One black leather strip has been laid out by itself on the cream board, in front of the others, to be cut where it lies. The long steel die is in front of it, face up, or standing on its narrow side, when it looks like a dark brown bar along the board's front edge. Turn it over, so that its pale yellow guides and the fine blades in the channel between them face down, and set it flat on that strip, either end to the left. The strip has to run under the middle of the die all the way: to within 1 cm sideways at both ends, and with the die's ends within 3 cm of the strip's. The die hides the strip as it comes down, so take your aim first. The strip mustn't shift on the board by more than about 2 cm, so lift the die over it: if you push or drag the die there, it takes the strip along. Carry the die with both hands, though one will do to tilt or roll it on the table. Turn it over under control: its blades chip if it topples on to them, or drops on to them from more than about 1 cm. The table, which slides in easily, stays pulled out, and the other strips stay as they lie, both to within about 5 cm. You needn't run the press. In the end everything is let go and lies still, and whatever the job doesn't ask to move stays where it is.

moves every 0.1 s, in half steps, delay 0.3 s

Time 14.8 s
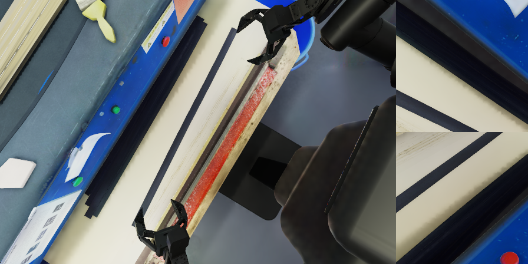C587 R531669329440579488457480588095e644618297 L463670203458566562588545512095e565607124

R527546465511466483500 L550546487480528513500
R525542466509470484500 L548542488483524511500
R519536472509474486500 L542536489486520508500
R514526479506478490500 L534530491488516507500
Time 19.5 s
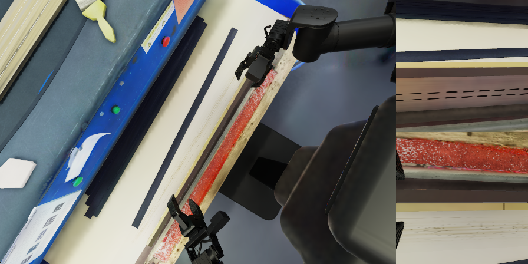C587 R546703312485595473413500550048e636612319 L479699200458568560561570464095e560603118

R500500500500500500474
R500500500500500500474
R496494502496500493490
R493488504493500488490
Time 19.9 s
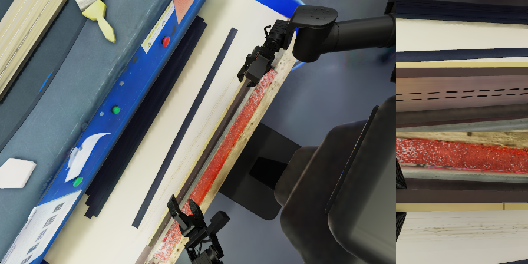C587 R546703312485595473413500550027e635613319 L479699200458568560561570464095e560603118

R484486509490500481490 L497506499
R477486512487500475490 L496510500
R469486514487500475490 L495514498
R466486516485500476490 L494516501
R467490515484500475490 L492518502
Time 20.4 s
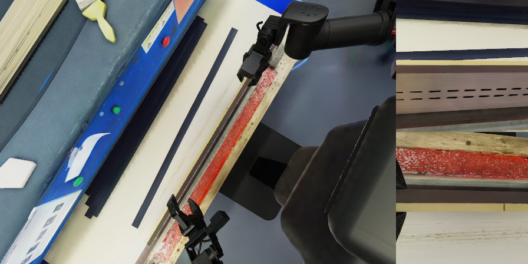C587 R546702312497594467415515550027e628615321 L478699200457568560561570464095e560603119

R466492514484500475490e408502536 L492518502
R468494513484500475490e408494536 L492516502
R471494518486500474490 L493516504
R472498515485500476490 L493516504
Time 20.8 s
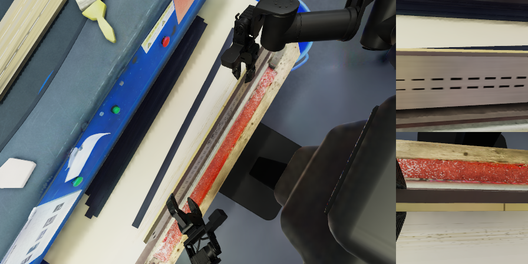C587 R543701313516589457420538547027e612620326 L477702201457568560562570464095e558606119

R476502511488500482490 L493514504
R479500507490502485490e436486516 L495510503
R486496503493502492490e460476524 L496506502
R490494510495500491490 L498506501
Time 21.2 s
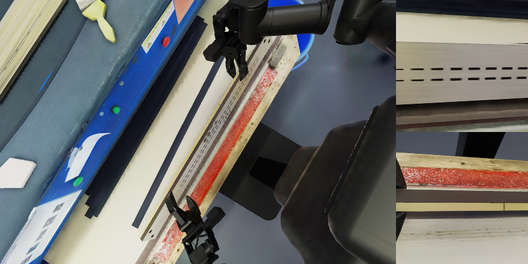C587 R540702316532579448429556542027e596621330 L476705201457568560562570464095e557608120

R491498512493500488490 L496506502
R489502506491500484490 L496506502
R487500505491502487490e440486503 L495508503
R488496504493502492490e463486504 L497506499
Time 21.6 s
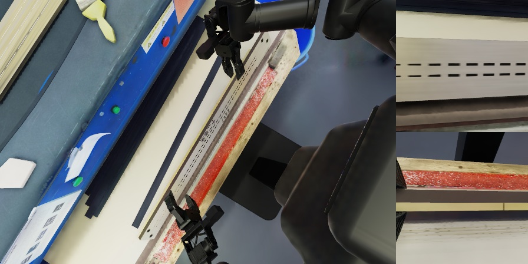C587 R538703316538573444434564539027e587619332 L475706202458568560561570464095e556609121

R491494505
R495494503
R498494501
R498494501
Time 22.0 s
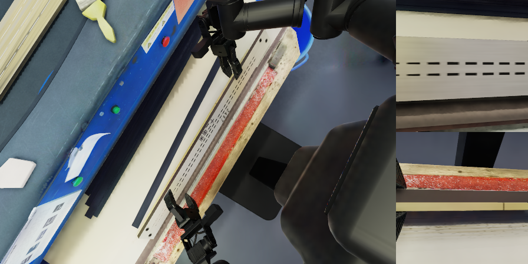C587 R537704317543568440439570536027e578617331 L474707203457567560561571464095e555610121

R498494501
R498494501
R500496500
hold
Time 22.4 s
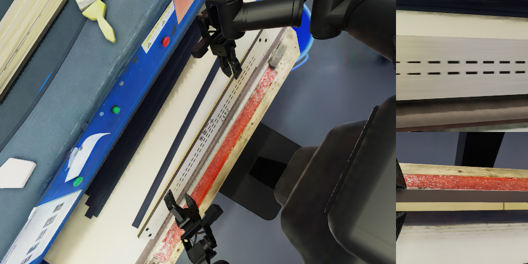C587 R536704317543568440439571536027e578617331 L474707203458568560561570464095e555610121

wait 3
L496504500
L491508500
L488506502
L490504507
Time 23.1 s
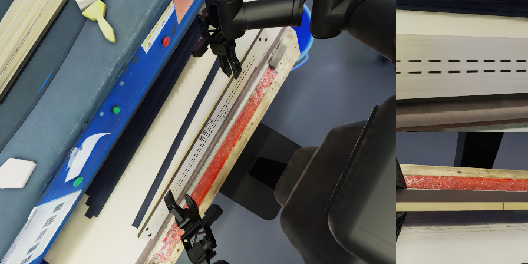C587 R536703317543567440439571536027e578617331 L474708202458568560561570464095e555610121

L494506510
L495506512
L494508510
L495504507
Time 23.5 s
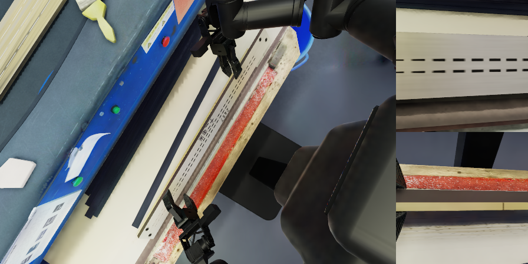C587 R536703317543567440439571536027e578617331 L473709202458568560561570464095e554612122

L497502506
L497500504
hold
hold
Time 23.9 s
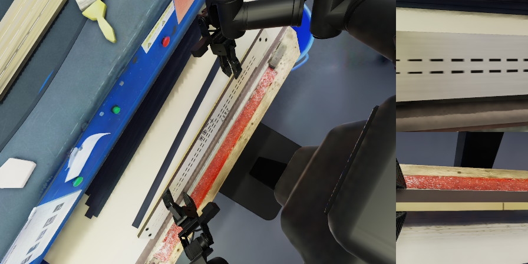C587 R536703317543567440439571536027e578617331 L472710204458568560561570464095e553613123

hold
L499500503501500502460
L501500502501500502460
L503500501500500500460
L500498500500500500460
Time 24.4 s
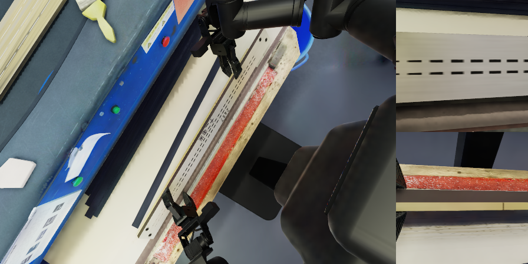C587 R536703317543567440439571536027e578617331 L472710204457568560561571464093e553613123

L500498500500500500460
L501498502500500500460
hold
hold
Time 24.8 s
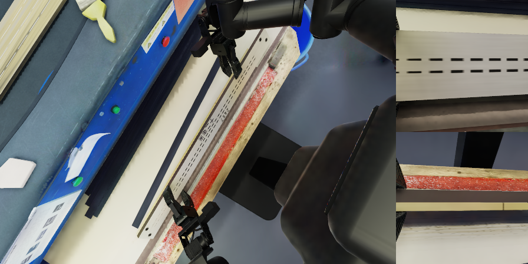C587 R536703317543567440439571536027e578617331 L472710204457568560561571464078e553613123

R498500501501500502540
R498500501502500504540
R496500502511500517540 L498496501
R500504504518500529540e571470539 L496494502
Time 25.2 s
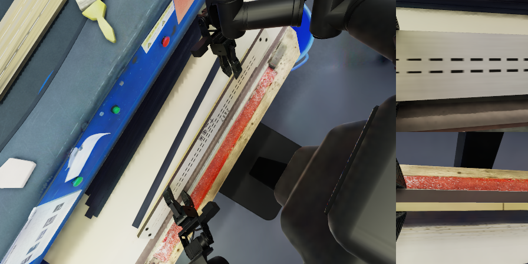C587 R536703317543567440439571536028e579617332 L472710204457568560561570464078e553613123

R507502505521498534533e585462540 L497494504498500496490
R515502510523498533523 L496496505496500493490
R513504500521498534512 L491498505492500486490
R517508498520498532500 L488500507489500479490
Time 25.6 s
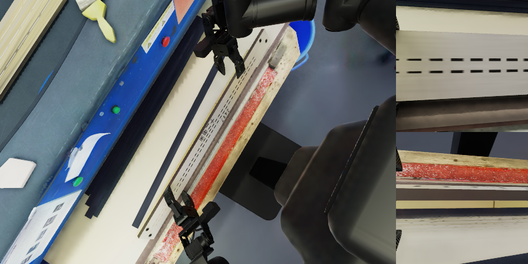C587 R534703317531578445429557542076e587614335 L472711204458569559562569463078e553613123

R519512492519500531500 L486502508486500478490
R520514491519500531500 L486502508485500476490
R521514489520498532500 L486502508486500474490
R521514489519498531500 L484502509487500475490
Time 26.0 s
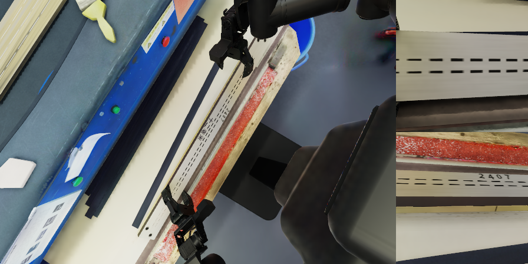C587 R534704318509591459418530548095e604608339 L472712204468578554571557459078e550615123

R520510491510498518500 L484498509492500489490
R519510492508500514500 L484498509493502492490
R505510497514500522500 L489502506493500488490
R511510492513498520500 L488500507494502489490
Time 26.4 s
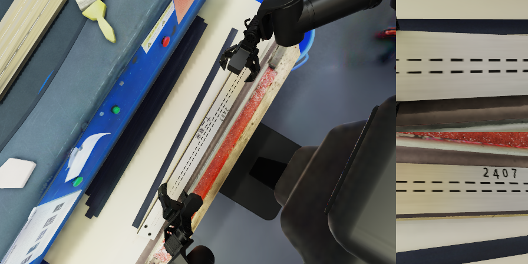C587 R535706317488595471414504550095e616602340 L472713204483588545580538454078e543619125

R511512492513498520500 L489500506495500491490
R506512494516500525500 L490498503494500494490
R509510491511500521500 L490498503495500496490
R517508489504498507500 L490498503
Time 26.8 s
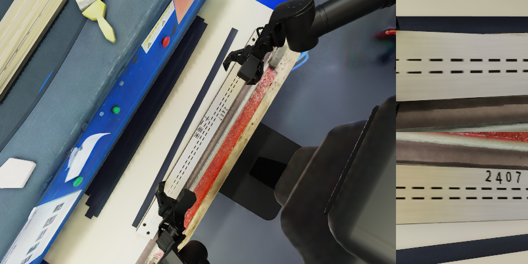C587 R535708317473594480414487550095e622598339 L471714205491591540583529452078e538621127

R509504495 L492498502
L494498501
L494498501
L494498501
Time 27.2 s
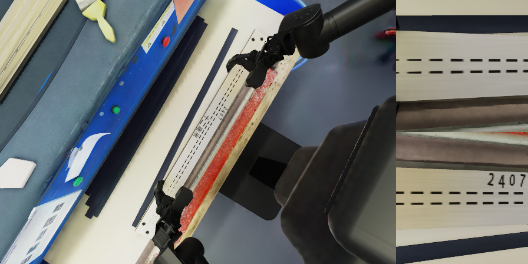C587 R536710316463592486417474549095e625596339 L471714205494592538584525452078e536622128

L496498500
L496498500
L496498500
L497498499
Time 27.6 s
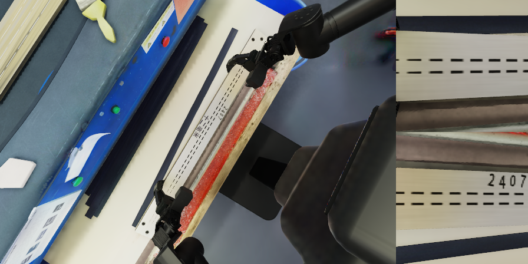C587 R536710316463592486417474549095e625596339 L471714205494592538584525451078e536622128

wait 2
R501510506
R501518511
R502516512
R495512507
